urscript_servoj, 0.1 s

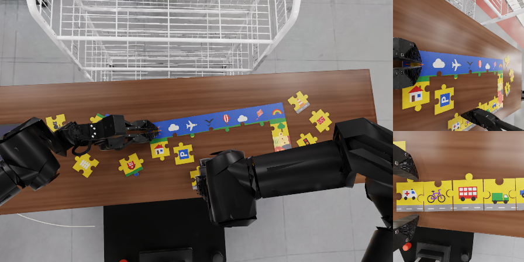R joints -84 -35 116 -127 108 -69 8, 265 -135 56, 2 0 -100, -100 -10 -2, 59. L joints 137 134 102 -93 33 14 -32, 411 4 58, 8 -78 -63, -99 -10 -1, 6. Camera 301 -30 929, 12 -10 -99, -7 -99 9
servoj([-1.4582, -0.6032, 2.0292, -2.2141, 1.8878, -1.1988, 0.1352]) # right
rq_move(100) # right
servoj([2.3883, 2.3453, 1.7715, -1.6303, 0.5812, 0.2373, -0.5612]) # left
rq_move(240) # left

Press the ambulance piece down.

servoj([-1.4747, -0.6197, 2.0156, -2.2409, 1.8689, -1.2103, 0.1466]) # right
rq_move(181) # right
servoj([2.3876, 2.3435, 1.7661, -1.6303, 0.5802, 0.2528, -0.5620]) # left
rq_move(242) # left
